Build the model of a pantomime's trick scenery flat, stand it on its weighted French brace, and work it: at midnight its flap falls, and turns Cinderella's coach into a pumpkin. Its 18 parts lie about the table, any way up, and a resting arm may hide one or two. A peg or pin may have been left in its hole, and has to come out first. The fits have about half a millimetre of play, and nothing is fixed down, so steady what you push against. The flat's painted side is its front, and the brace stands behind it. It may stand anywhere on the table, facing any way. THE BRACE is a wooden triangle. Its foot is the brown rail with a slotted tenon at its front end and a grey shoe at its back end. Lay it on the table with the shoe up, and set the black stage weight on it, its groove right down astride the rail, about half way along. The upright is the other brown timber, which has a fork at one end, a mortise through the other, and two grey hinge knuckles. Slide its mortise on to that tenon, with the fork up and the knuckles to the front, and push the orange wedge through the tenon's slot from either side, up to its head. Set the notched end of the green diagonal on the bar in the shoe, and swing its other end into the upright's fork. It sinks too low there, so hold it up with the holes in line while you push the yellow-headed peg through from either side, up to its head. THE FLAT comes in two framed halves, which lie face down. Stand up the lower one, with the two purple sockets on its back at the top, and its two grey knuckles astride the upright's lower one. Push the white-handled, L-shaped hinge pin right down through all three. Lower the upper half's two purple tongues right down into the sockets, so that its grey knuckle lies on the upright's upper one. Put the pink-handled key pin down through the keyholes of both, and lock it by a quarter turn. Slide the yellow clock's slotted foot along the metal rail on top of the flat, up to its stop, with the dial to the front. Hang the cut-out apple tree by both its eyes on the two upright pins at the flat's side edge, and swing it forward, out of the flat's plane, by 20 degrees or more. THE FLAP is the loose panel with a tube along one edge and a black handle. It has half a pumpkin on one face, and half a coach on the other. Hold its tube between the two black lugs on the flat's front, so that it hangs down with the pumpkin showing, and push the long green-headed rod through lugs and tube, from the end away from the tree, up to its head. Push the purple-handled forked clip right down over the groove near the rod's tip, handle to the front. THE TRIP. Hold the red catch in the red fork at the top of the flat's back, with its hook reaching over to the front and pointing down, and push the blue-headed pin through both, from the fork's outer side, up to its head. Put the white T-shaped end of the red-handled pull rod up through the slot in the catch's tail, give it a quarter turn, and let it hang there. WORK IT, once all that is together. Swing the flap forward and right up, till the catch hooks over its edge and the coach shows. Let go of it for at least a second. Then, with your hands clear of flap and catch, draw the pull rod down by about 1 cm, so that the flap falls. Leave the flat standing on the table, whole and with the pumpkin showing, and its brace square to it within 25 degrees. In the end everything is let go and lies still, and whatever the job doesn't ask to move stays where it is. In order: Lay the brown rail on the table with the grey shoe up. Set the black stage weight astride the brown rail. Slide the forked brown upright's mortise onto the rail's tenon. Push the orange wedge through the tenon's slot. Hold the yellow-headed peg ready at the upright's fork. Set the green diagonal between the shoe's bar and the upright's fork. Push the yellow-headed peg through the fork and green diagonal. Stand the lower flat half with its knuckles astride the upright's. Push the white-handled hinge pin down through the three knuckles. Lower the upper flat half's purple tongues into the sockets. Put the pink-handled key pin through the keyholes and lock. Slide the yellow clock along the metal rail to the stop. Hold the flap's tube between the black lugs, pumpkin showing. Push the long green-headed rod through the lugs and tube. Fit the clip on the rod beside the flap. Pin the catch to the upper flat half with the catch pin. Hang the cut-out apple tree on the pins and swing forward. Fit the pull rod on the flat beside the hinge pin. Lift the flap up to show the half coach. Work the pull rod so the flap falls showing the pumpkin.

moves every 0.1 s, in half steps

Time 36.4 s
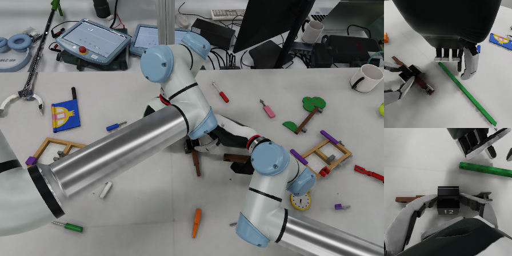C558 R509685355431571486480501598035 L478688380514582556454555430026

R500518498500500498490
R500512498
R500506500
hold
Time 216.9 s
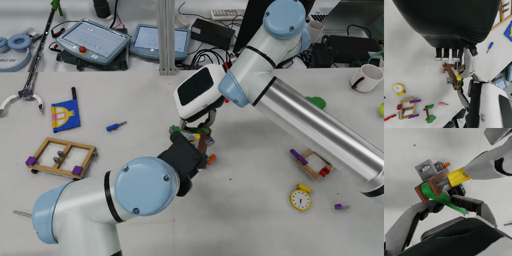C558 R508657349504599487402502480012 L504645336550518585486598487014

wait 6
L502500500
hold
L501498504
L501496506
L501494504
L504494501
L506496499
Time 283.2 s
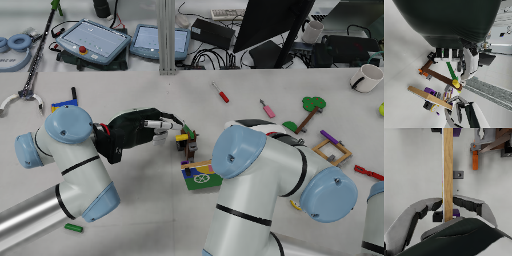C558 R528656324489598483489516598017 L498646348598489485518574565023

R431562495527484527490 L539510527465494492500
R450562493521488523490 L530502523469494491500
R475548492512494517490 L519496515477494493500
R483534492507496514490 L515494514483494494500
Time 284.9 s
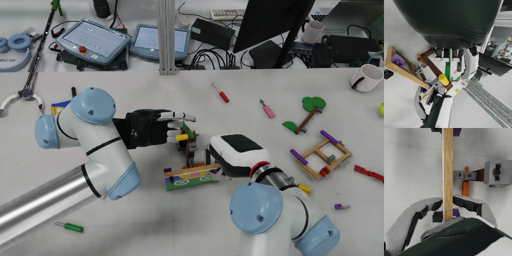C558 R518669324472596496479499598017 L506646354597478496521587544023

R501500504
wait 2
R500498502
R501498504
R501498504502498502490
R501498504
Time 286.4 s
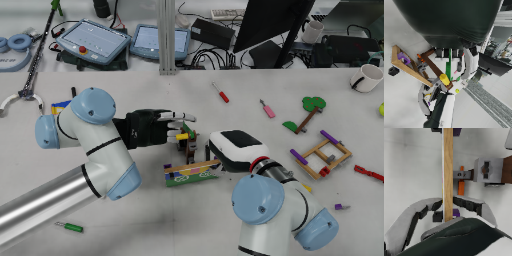C558 R518669328472596496478498598017 L506646353597478496521587544023

R496498516
R496498516
R497498512
R497498505
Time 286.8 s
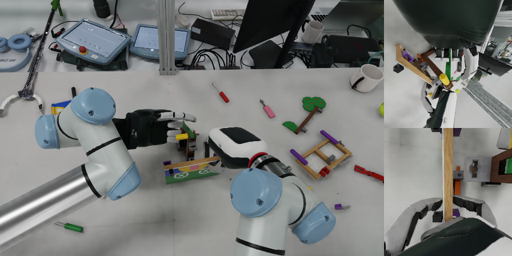C558 R518669330472596496478498598017 L506646353597478496522587544023

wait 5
R500500500
hold
hold
R500500500500500500514
R500500500500500500506
hold
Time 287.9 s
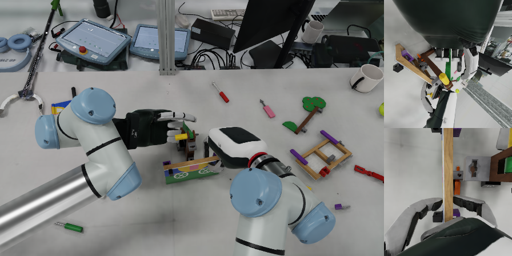C558 R517669330471596496478498598018 L506646353597478496522587544023

hold
hold
hold
R502498498500500500514
R503494497500500500514
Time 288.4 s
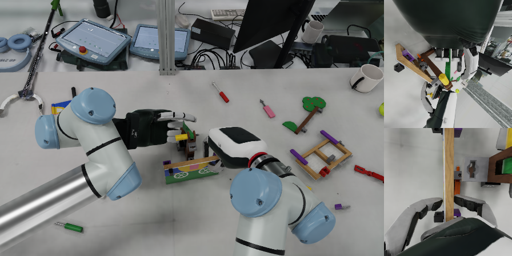C558 R517668330471596496478498598022 L506646353597478496522587544023

R503494497500500500508
R504498499500500500505
hold
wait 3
R504488499 L483506504500498502500
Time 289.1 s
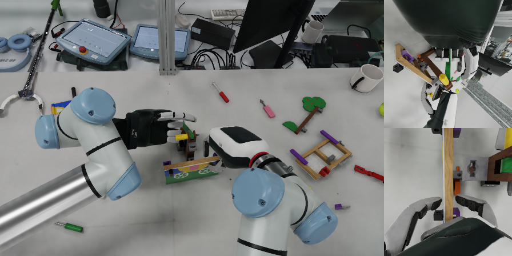C558 R518667330471596496478498598026 L506646353597478496521587544023

R508476500 L466512507497496503500
R512458501 L427524514494490507500
R512448501 L399532518490486508500
R502428490498498498500 L368540521488482509500
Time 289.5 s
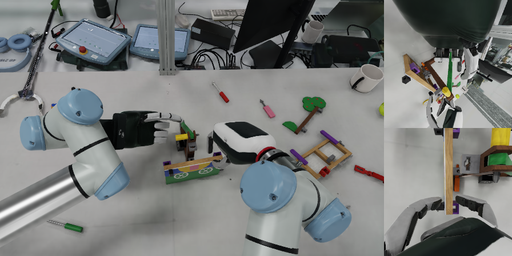C558 R520660330472596496478498598026 L493650356598482503515590541023

R492416480499494496500 L356542521486480509500
R477402464497488493500 L347540516488478509500
R469398454497484493500 L345536512488478509500
R444404450496478489500 L342532507488478509500
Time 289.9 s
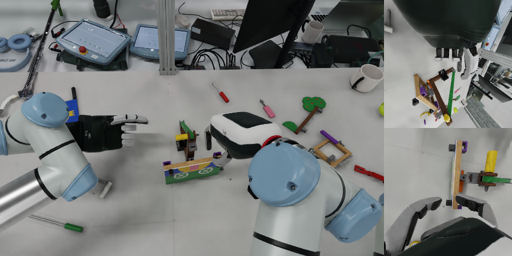C558 R516643323476597492471501596026 L466658358598488517505594535023

R425416450497472487500 L341530505486478509500
R393452463497466485500 L342528499486476509500
R372484475497462485500 L341526495486476509500
R359526490500462484500 L345522489488476508500
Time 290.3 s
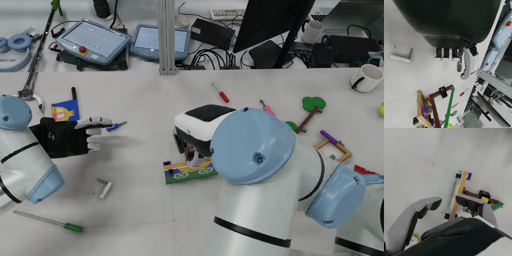C558 R497635317488598487452506587026 L438663358595496532495596526023

R360546495499462485500 L347518486488476508500
R365570498501464486500 L368512484488478506500
R367580496503462488500 L383510484490480506500
R375588500505462489500 L413506486493486505500
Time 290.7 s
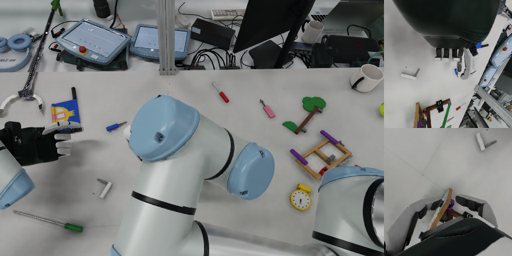C558 R472648317500599487433510574026 L415665355590502544489598519023

R378594497504462491500 L431504488495490503500
R384598496504462491500 L456500494496494501500
R387598493506460491500 L466500494498494502500
R401592494508462494500 L484500496
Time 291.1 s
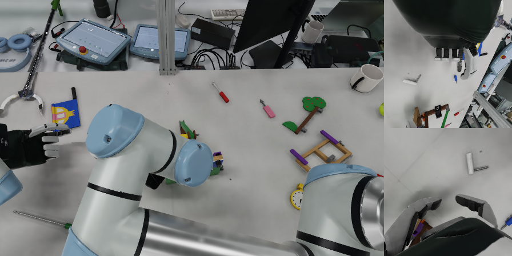C558 R452666317508599491418512556026 L408666354588504548487598516024

R410586492507464495500 L490500498
R432570493507470497500
R445558491505474497500
R463536492505484497500
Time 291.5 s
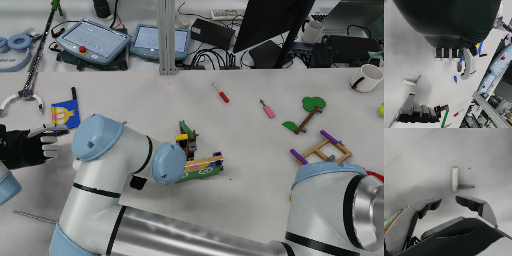C558 R440679316512599497409512541026 L407666353587504548486598516024

R473526492502488498500
R485510494
R493504496
hold
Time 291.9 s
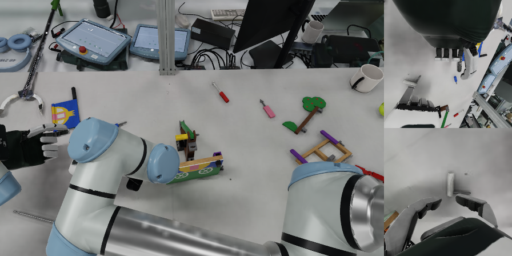C558 R438681315512599498408512537026 L407666353587504548486598516024

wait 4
R498510500
R498524500498500502500
R498536502496498501500
R500544498494498501500
R506546501
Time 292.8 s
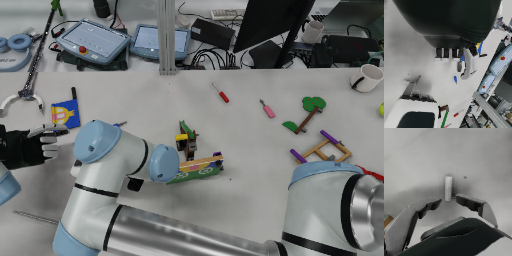C558 R437687316511599496407512536026 L407666353587504548486598516024

R504542501
R508536500
R507532495
R505524495
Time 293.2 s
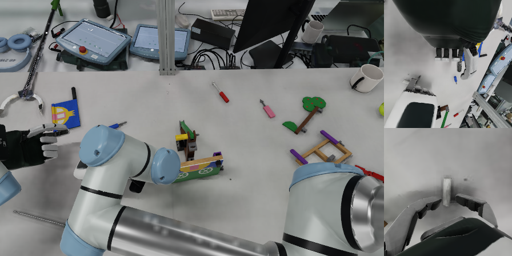C558 R437692316511599496407512536026 L407666353587504548486598516024

R505522497
R505516497
R505512497
R505508497
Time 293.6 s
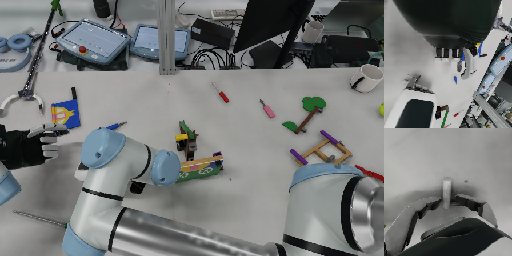C558 R437693316511599496407512536026 L407666353587504548486598516024

R505508497
R504506499
R502506498500500500492
R500504500500500502492
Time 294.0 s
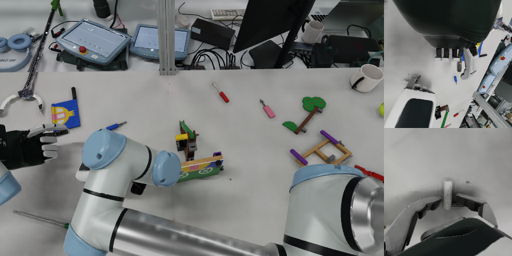C558 R438694315512599496407512536026 L407666353587504548486598516024

R498506500500500502486
R498506500500500500489
R498502502500500500487
R500502500500500500490
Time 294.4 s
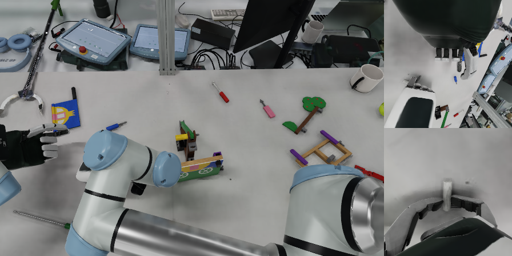C558 R438695316511599496407512536013 L407666353587504548486598516024

R500500500500500500492
R500500500500500500492
R500500500500500500492
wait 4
R500482500 L503496503506508501500
R500464500 L509492506511516505500
R503440497498502500492 L514484511524532514500
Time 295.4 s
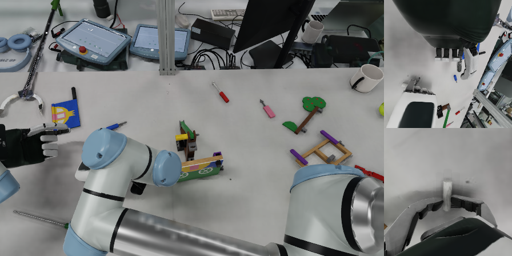C558 R438692315511599495407512536013 L408665354590504543486597522024

R502426498496504499492 L517480514530540519500
R513428480480516499492 L521476517541554526500
R522438466465530500492 L521476515547558529500
R533442452449546501492 L520474513550562534500
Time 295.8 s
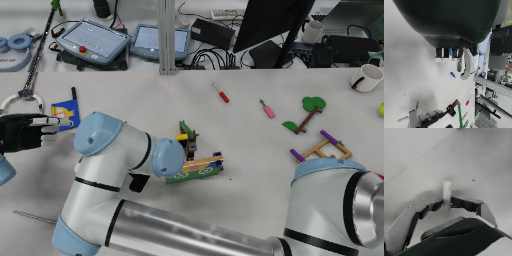C558 R442681311510597479413519545013 L411661356598512513483584551024

R534438450445554500492 L523472509548562533500
R531432454443562499492 L533468501546564533500
R524428458445564500492 L542464495544566533500
R519424471448566503492 L562454481541568528500
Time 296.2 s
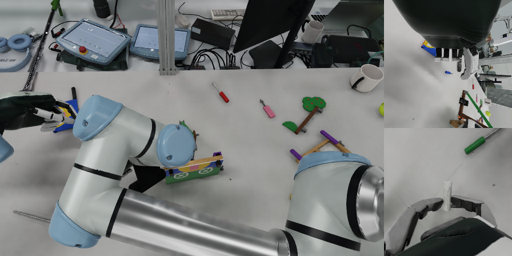C558 R448669302496583445435540565013 L417655356592534479494563578024

R515422479450568503492 L578446475538570523500
R514422493452570501492 L594440458533572516500
R516426500455572500492 L600436449532570511500
R515424514459574501492 L601434435527568508500
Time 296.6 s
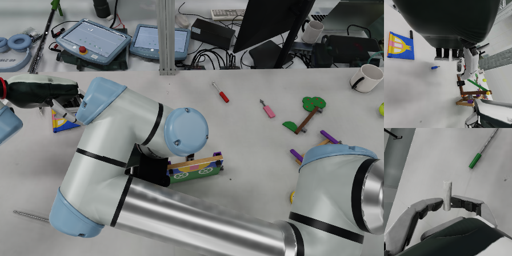C558 R451656300466564431467561572013 L434644348571550451526546585024

R514422520461576501492 L598434428525566506500
R521430534465576500492 L589436424522566503500
R524432538467576501492 L581440424522564501500
R525440543473570500492 L563448430518556500500
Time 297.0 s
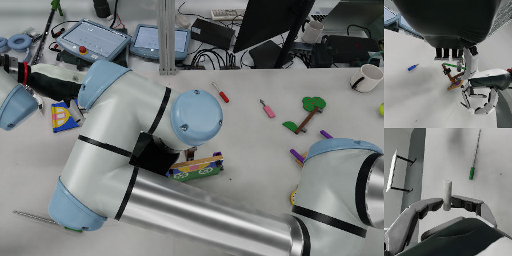C558 R454645305438551440497575566013 L448634335549558436555537575024

R528448541477566501492 L553454436518548500500
R526458537484552500492 L535468453513536499500
R523462532487544501492 L527476463511528498500
R519478525492528500492 L515488479506516499500
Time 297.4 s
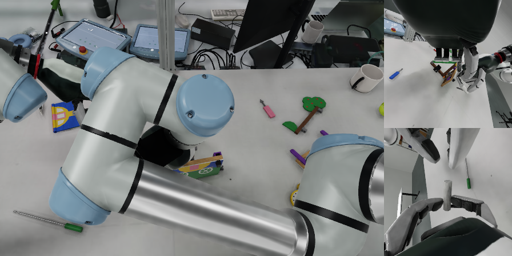C558 R460637312419544462520583553013 L455627326532565431573530561024

R512484517494520501492 L512492484504510499500
R506492508498508500492 L508496494
R503494505 L505498495
R500496502 L504500499
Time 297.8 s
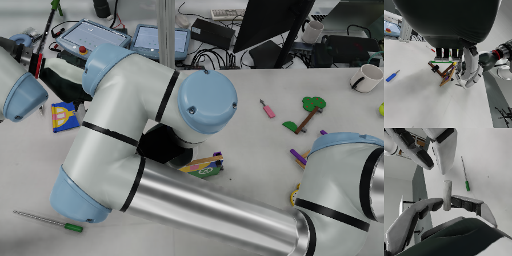C558 R461636314417544466524583550013 L456626324530566431575529560024

R498496500 L504502499
R498496500
R496496499
R498496500
R498496500
hold
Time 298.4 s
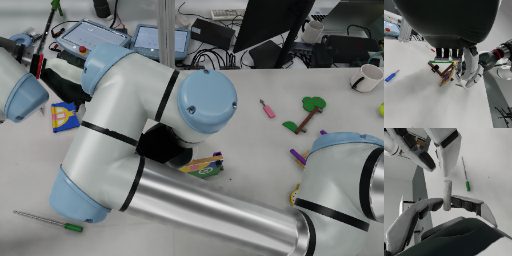C558 R461636314417544466524583550013 L456626324530566431575529559024

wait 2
L502508490500502498500
L504518480
L507526471501502496500
L509530471
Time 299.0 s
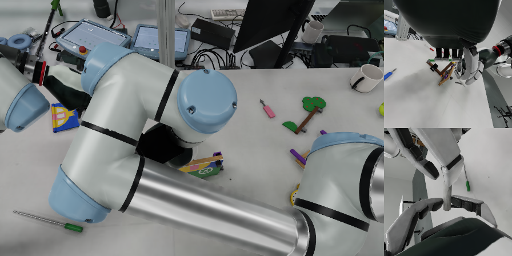C558 R461636314417544466524583550013 L457629322530566431576527559024

L509528471
L508526475
L504518480
L503512486
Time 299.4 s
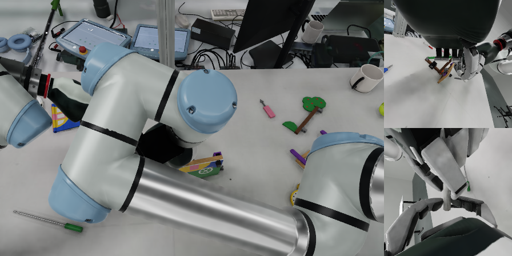C558 R461636314417544466524583550013 L459633317530565431577527559024

L500506492
L499504496
hold
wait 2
L498504498500500500494
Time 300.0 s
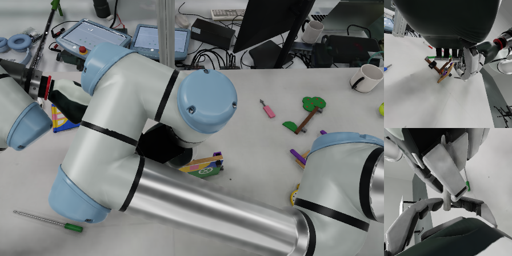C558 R461636313417544466524583550013 L460634316530565431577526559024

L498504498500500500494
L501506496500500500487
L501506496500500500488
L500504498500500500486
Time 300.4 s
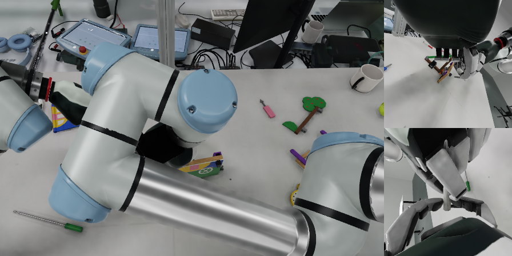C558 R461636314417544466524583550013 L460635316531566431577526559013

L500502498500500500490
L500502498500500500491
L500502498500500500491
L500502500498500500491
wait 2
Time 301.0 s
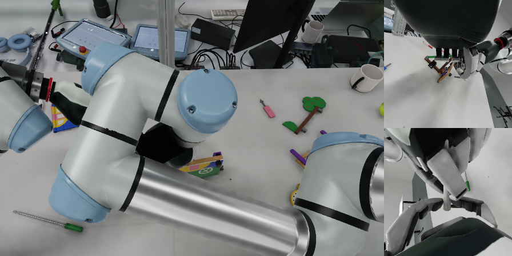C558 R461636314417544466524583550013 L460635316531565431577526559013

hold
hold
R498500500500500502514
R498500500500500502508
hold
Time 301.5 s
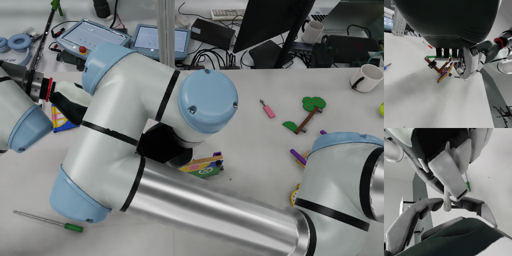C558 R461636314417543466523583550015 L460635316531565431577526559013

hold
hold
hold
R504498499500500500514
R506494499500500500514
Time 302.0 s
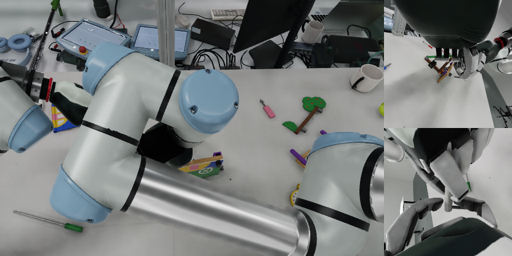C558 R461635313416543466523584550020 L460635316531565430577526559013

R508496502500500498509
R506502501500500498505
R503504503
hold
